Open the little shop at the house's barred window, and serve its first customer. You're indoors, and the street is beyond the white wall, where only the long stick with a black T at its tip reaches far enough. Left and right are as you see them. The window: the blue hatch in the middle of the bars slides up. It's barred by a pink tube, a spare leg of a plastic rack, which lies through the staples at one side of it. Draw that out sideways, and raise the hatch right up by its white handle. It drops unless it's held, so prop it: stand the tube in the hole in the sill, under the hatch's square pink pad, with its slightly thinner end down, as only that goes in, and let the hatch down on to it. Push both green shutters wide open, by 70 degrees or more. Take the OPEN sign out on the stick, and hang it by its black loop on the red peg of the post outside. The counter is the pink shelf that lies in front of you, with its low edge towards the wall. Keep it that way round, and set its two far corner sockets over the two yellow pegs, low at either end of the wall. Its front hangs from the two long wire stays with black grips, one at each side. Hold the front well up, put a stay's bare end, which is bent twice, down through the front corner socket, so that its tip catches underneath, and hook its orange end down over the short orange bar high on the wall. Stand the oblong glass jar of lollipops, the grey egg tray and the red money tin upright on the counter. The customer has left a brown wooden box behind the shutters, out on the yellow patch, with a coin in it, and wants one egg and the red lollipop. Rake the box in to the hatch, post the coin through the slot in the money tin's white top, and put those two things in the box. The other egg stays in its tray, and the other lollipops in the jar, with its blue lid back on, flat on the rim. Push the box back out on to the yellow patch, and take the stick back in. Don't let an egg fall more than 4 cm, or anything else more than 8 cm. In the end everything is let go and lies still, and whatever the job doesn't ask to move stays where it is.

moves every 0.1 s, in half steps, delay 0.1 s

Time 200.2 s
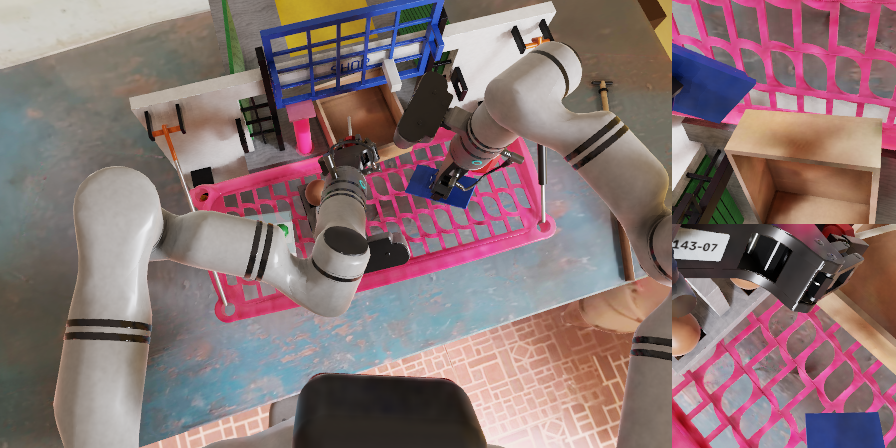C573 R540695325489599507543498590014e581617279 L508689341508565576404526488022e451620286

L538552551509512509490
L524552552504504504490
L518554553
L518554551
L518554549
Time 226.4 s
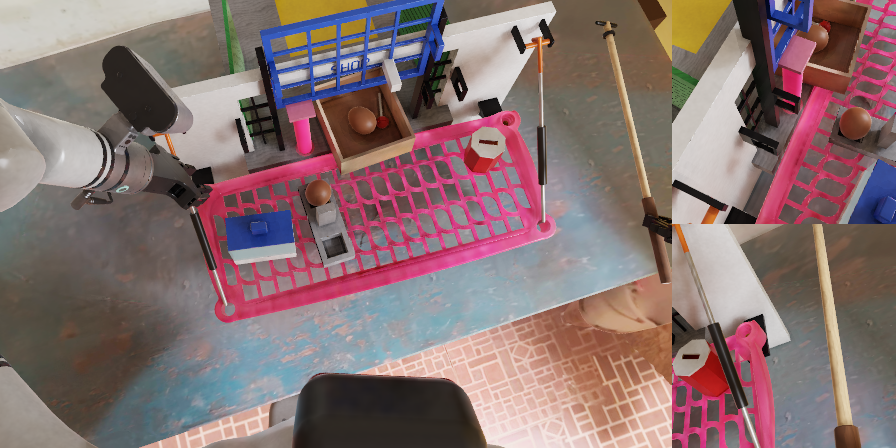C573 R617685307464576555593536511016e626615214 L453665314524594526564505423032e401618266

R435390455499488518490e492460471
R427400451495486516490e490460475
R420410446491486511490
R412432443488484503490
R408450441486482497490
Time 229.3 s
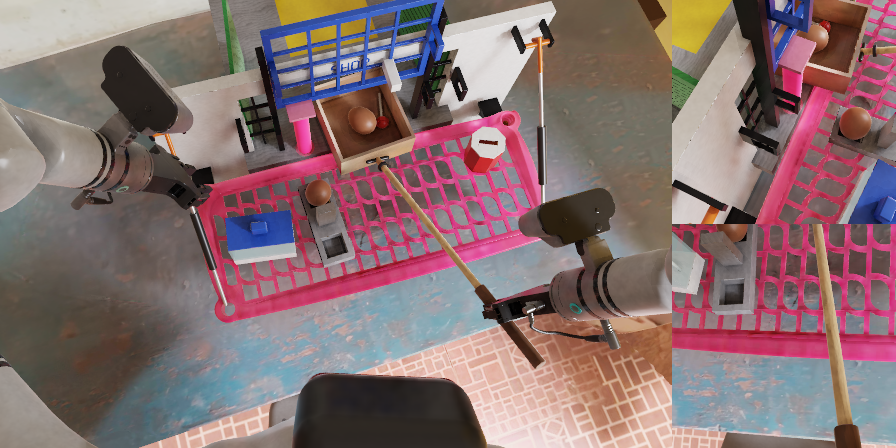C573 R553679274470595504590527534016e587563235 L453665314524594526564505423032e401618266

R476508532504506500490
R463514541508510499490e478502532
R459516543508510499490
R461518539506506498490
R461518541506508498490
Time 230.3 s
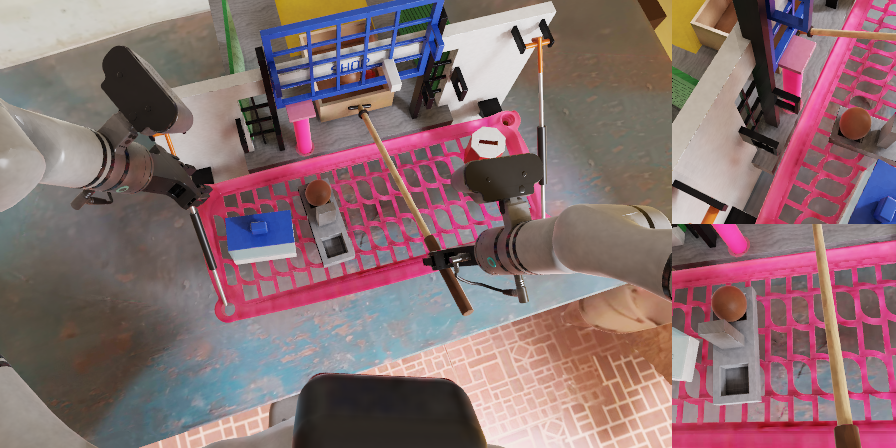C573 R536687294473595518594522525016e572566251 L453665314524594526564505423032e401618266

R473522562506502498490
R473522562506502498490
R472522560508502499490
R472522558508500499490
R472522560508500499490e477532534
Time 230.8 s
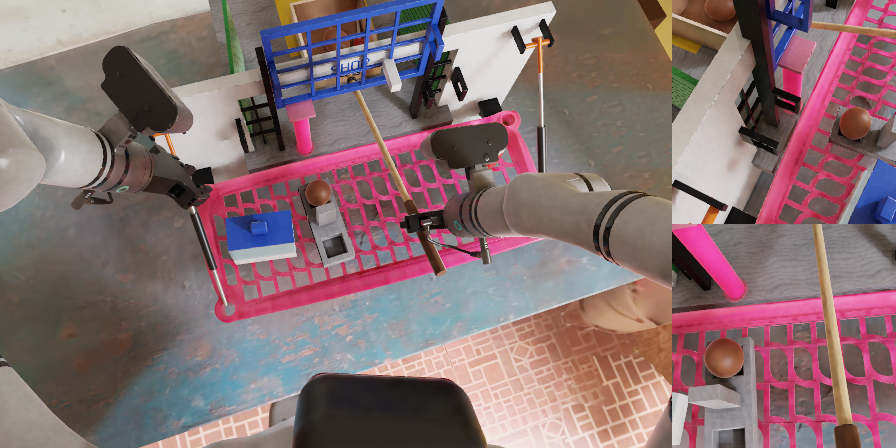C573 R530692310475593525595519525016e564572261 L453665314524594526564505423032e401618266

R472522560508502499490
R476524560508500497490
R474522558508500497490
R477518544506500498490
R482514531
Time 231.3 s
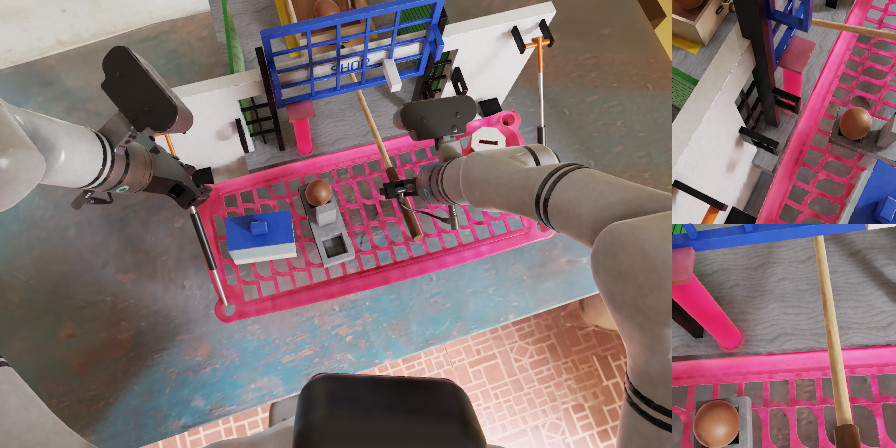C573 R524697325477592532596516525016e557580268 L453665314524594526564505423032e401618266

R486510521502500500490
R489508515
R493504508
R496500504
R496500500
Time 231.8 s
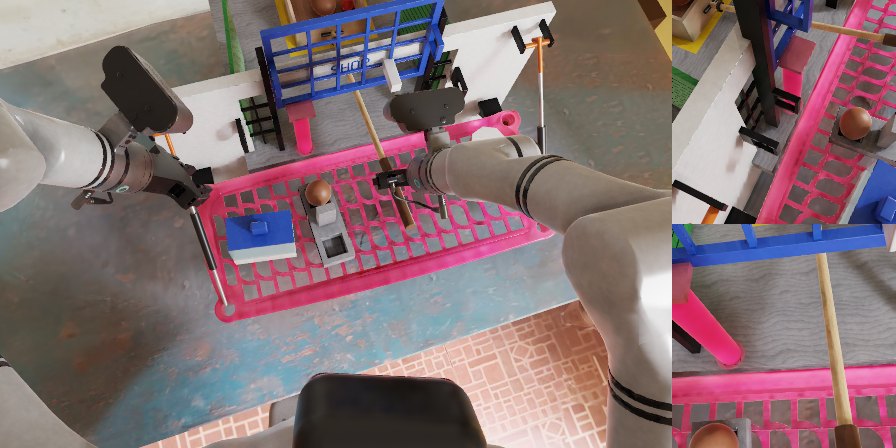C573 R522699329477591533596515526016e555583270 L453665314524594526564505423032e401618266

R496500500
R496500500
R496500500
R496500500
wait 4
R505492484
R512486467496500502490
R533466436492498501490
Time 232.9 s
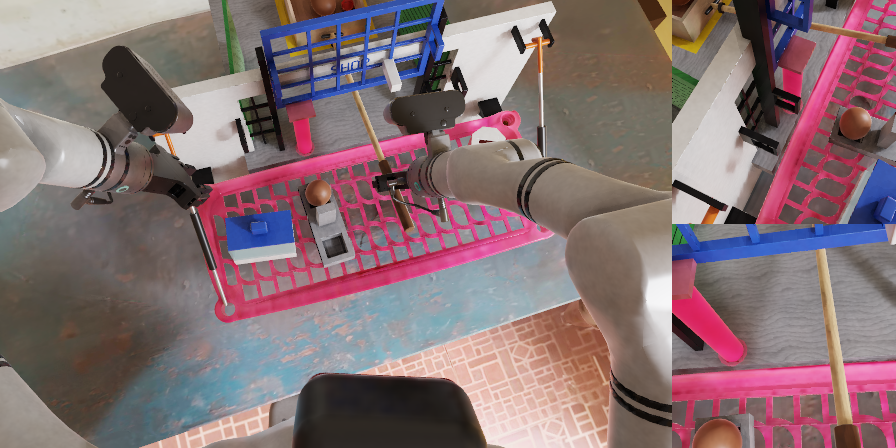C573 R522698327476592533596516525016e556581268 L453665314524594526564505423032e401618266

R546450415490494501490
R555438402488492501490
R557434400490494501490
R560432398490492503490
R558432398488492503490e599464407
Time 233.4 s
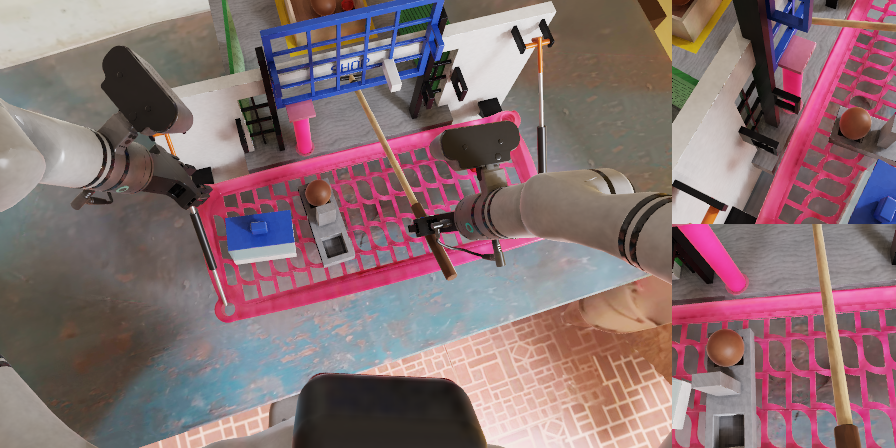C573 R534686303474594521594520527016e571569254 L453665314524594526564505423032e401618266

R560432398488492503490e602478399
R562434398490490501490
R580442420494488506490
R598450443499482510490
R621472485505480514490
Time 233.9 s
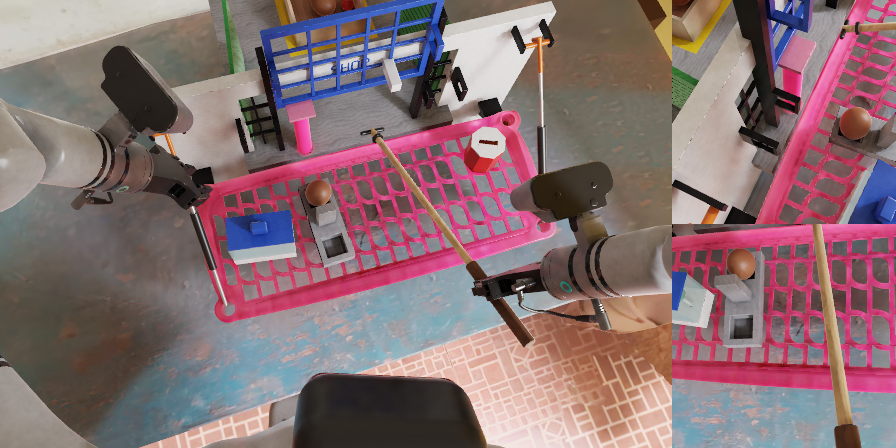C573 R551671279470595509590526534016e593565232 L453665314524594526564505423032e401618266

R631490514509480517490
R634500526509486517490
R631504522509486517490
R631514518513492515490
R633524514519498515490
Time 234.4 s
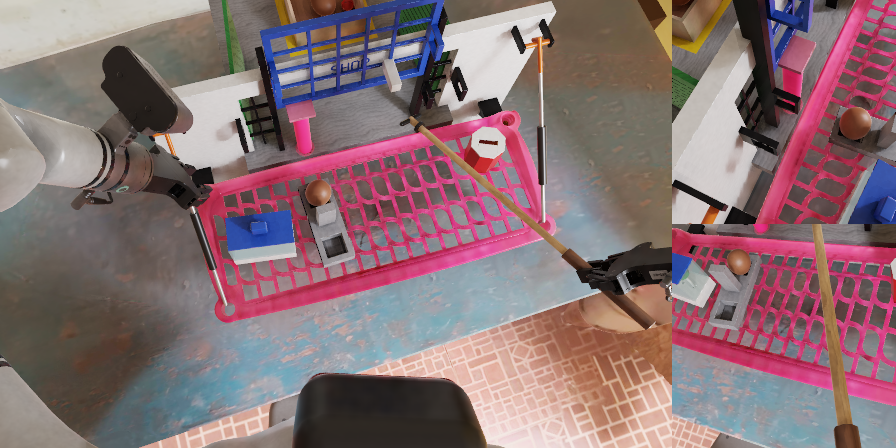C573 R584668284455589512577531556016e604573229 L453665314524594526564505423032e401618266

R628538503531510516490
R623552497541522519490
R613572492543538515490
R602586497543546513490e565598483
R588604508526548506490
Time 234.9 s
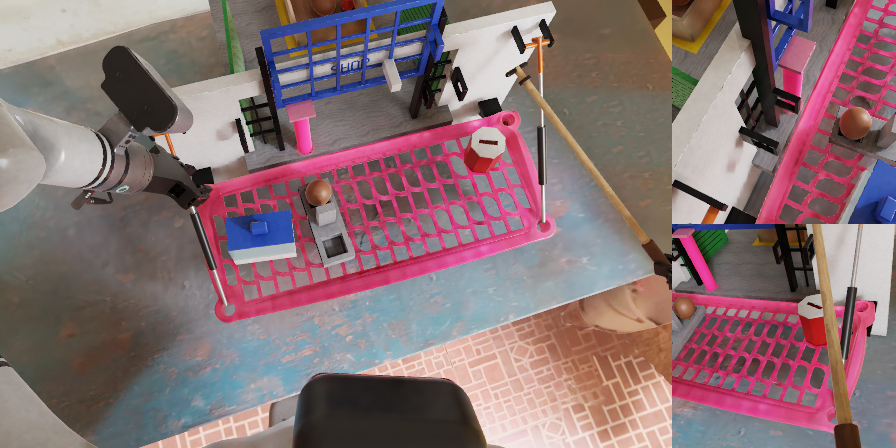C573 R614678288450571549581519556016e614588236 L453665314524594526564505423032e401618266

R574614525512544501490
R553614550500536494490
R546616557491532491490
R533610571485528489490
R529610574481528489490
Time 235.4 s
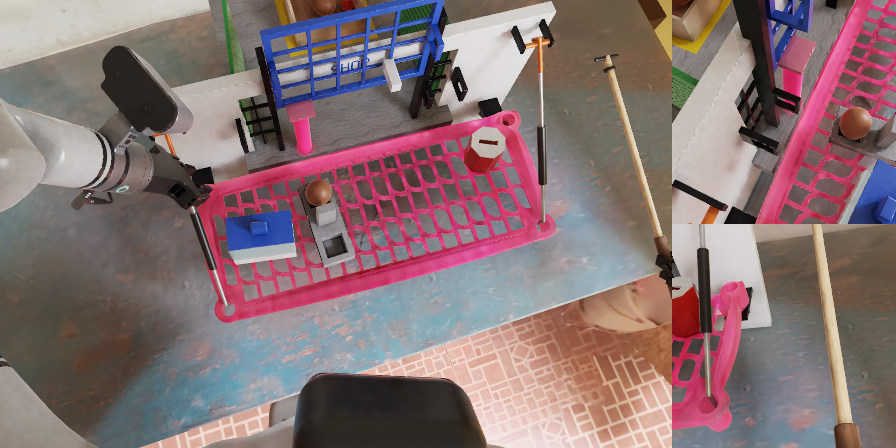C573 R632707298474571566596512525016e621607239 L453665314524594526564505423032e401618266

R524606580481526489490
R526608578479524486490
R519608568481520489490
R512604559485516491490e462594547
R500594530490506495490e472592520
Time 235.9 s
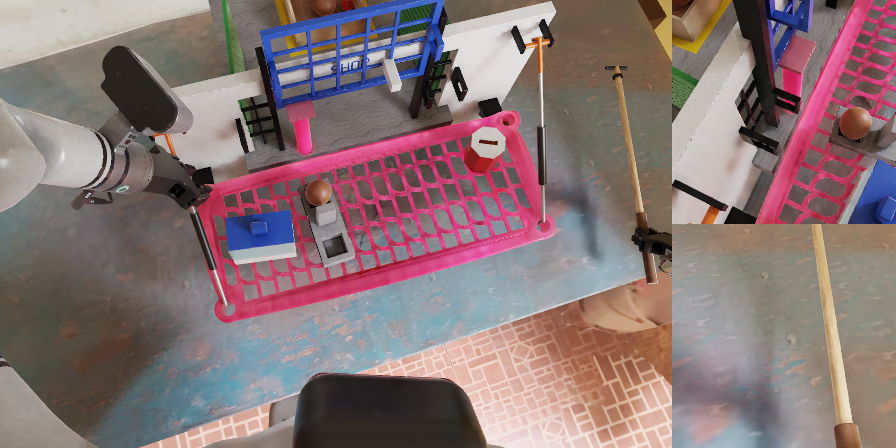C573 R641733317497583556600504499016e615622254 L453665314524594526564505423032e401618266

R492582503494498498490
R491556489
R490530493
R494510496
R498506494
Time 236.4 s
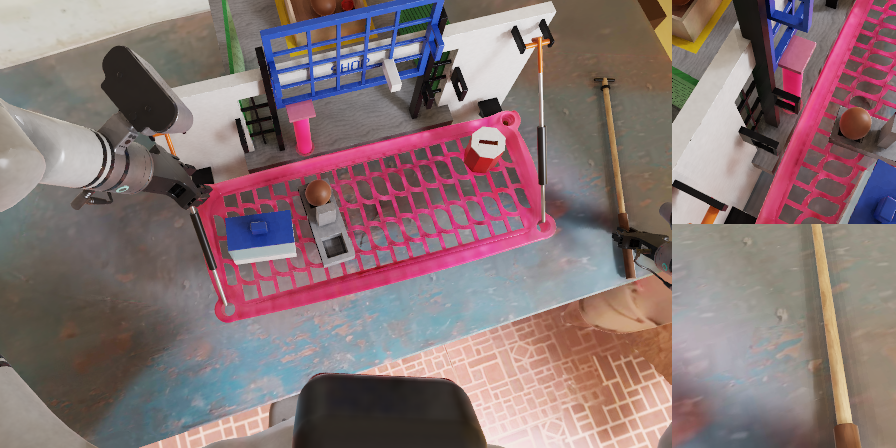C573 R641746320500584554600502497016e611638256 L453665314524594526564505423032e401618266

R498502496
R498502496
R498502496
hold
hold
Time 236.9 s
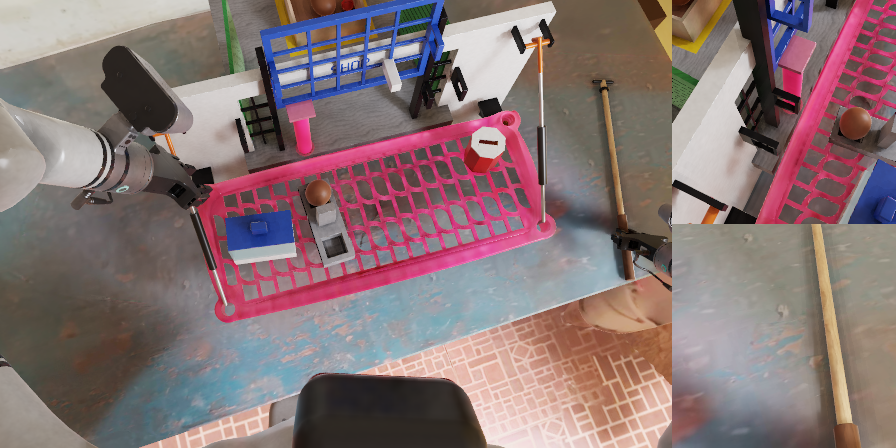C573 R641746319500584554600502497016e611638255 L453665314524594526564505423032e401618266

R498502496500496498519
R498502496500496498519
R500500496498500500516
hold
hold
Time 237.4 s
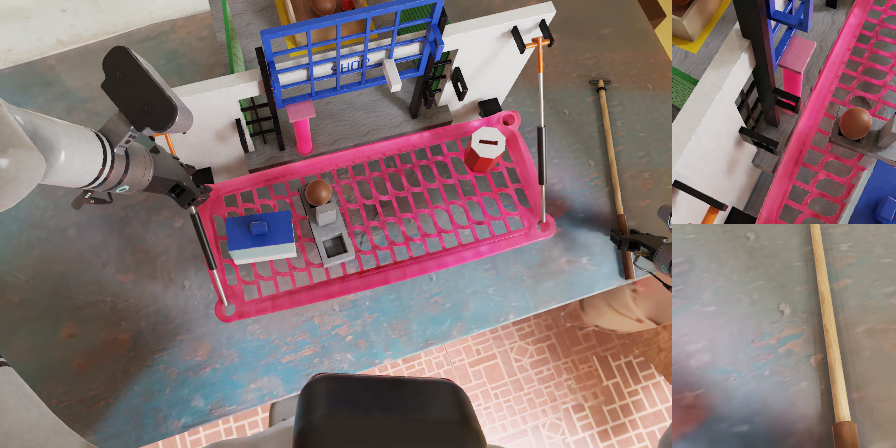C573 R641746319500584554600502498033e611638255 L453665314524594526564505423032e401618266

hold
hold
hold
hold
R499484488
R500464476
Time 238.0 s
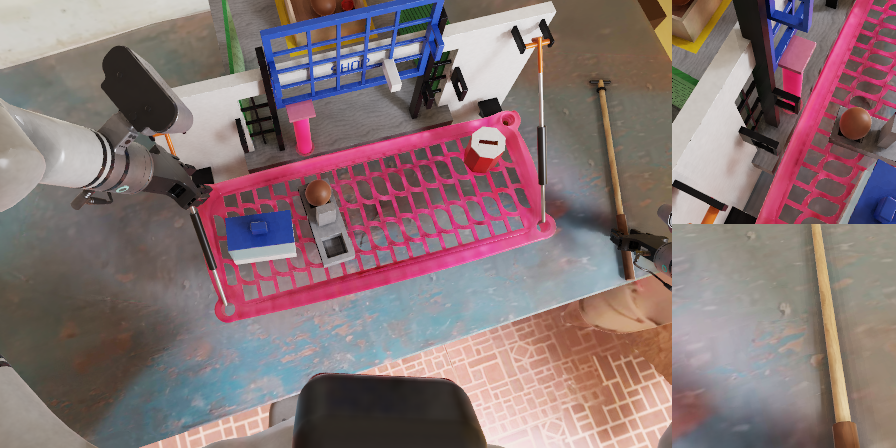C573 R640746318499585553600501499033e611636255 L453665314524594526564505423032e401618266

R506438472
R510424469
R510436475
R511452485
R504476496
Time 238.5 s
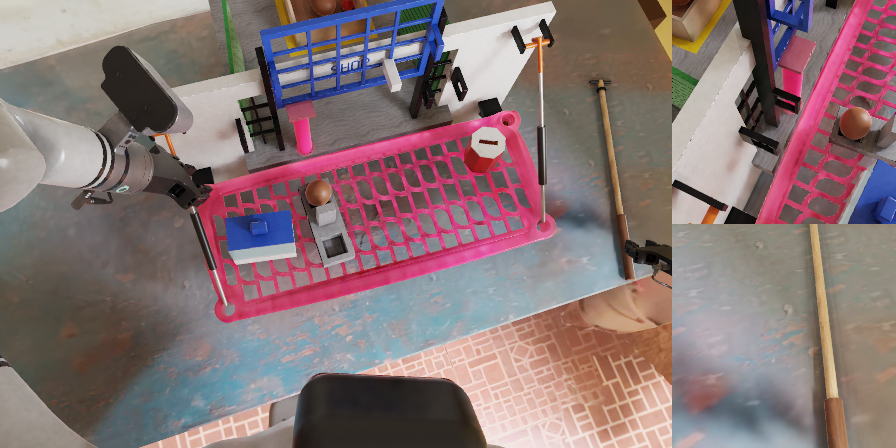C573 R640734310499585552600501499033e616620252 L453665314524594526564505423032e401618266

R504490502
R500496506
R500498504
R500498504
R500498504
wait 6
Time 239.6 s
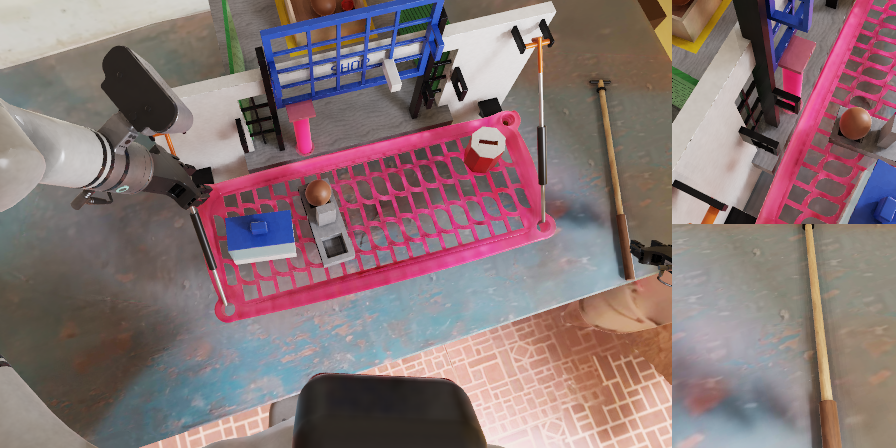C573 R641732309500585553600501499033e617617251 L453665314524594526564505423032e401618266

hold
hold
hold
hold
hold
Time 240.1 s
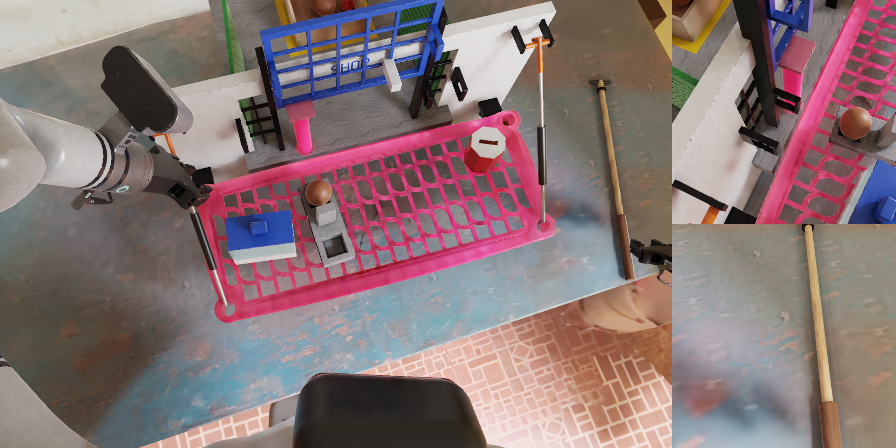C573 R641732310500585553600501498033e617617251 L453665314524594526564505423032e401618266

hold
hold
hold
hold
hold
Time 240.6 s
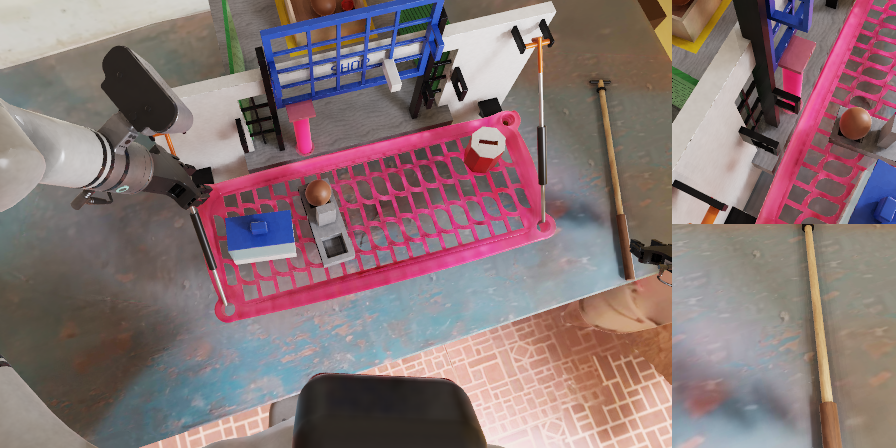C573 R641732310500585553600501498033e617617251 L453665314524594526564505423032e401618266

hold
hold
hold
hold
hold
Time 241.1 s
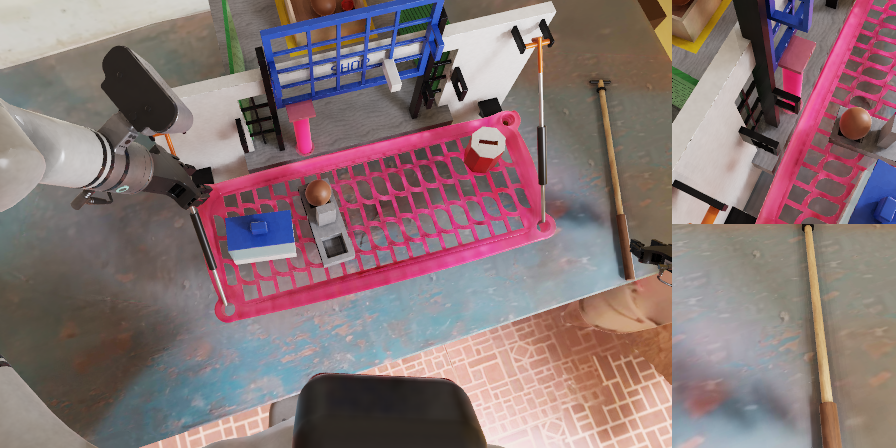C573 R641732310500585553600501498033e617617251 L453665314524594526564505423032e401618266

done
